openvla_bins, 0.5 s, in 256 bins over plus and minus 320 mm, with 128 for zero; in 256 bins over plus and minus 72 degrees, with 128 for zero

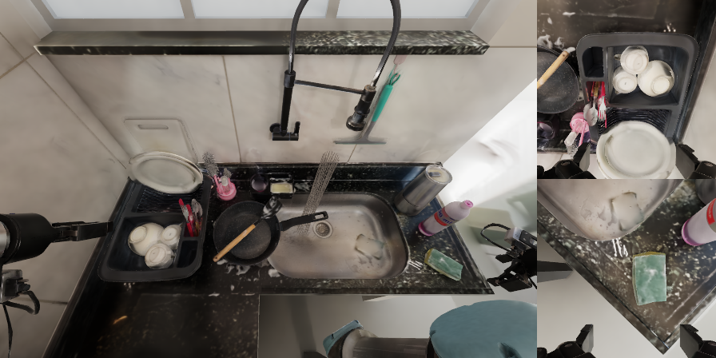R 684 278 622, -1 57 82, 72 -57 40, 87. L -396 106 461, 2 10 99, -100 2 1, 88. Camera 866, 0 -57 -82

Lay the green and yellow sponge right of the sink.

128 128 129 128 128 128 254 128 128 128 128 128 128 255
